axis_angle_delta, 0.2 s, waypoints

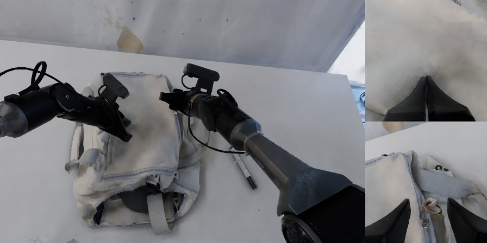R 477 28 128, 59 41 -69, 16 -90 -40, 49. L 387 173 119, 39 -30 -87, -61 -79 0, 0. Camera 83 -32 640, 53 8 -84, 15 -99 0

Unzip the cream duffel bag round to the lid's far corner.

right position: 0.3 -0.3 0.1; rotation: 0.01 0.68 -0.73 1.7; gripper: 0.8
left position: -0.4 0.2 -1.0; rotation: 0.40 0.91 -0.09 2.1
